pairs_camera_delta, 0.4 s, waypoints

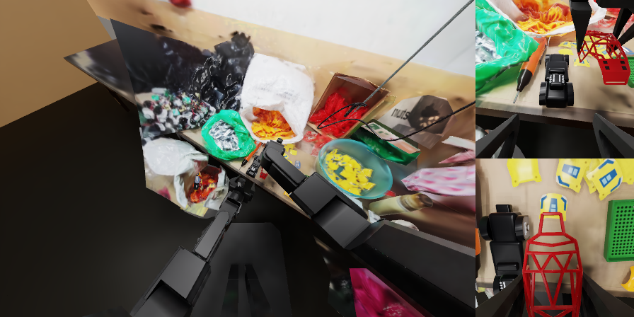R 156 31 671, 8 39 92, 87 42 -26, 51. L 41 110 650, 44 -56 71, 89 40 -24, 75. Base. Camera 681, 0 -50 -87

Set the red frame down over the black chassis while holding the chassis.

R: position x=-6 y=+2 z=-1 rotation rx=+0.1 ry=-0.6 rz=-0.2 grip=-10 | L: position x=+0 y=+0 z=-1 rotation rx=+0.0 ry=+0.0 rz=+0.0 grip=+1 | base forward=+0 left=+0 turn_left=+0.0
